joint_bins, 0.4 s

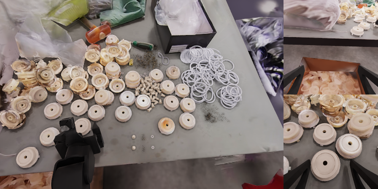R joints -55 -6 32 -26 -24 -11 27, 721 -58 26, 78 10 -62, 14 -99 1, 73. L joints -5 -4 2 106 6 0 -32, 442 227 48, 94 -1 -35, 0 -100 3, 98. Camera 630 -205 510, 37 -10 -92, -9 -99 7

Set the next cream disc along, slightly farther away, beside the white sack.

129 128 128 127 128 128 128 189 128 128 128 128 128 128 128 249
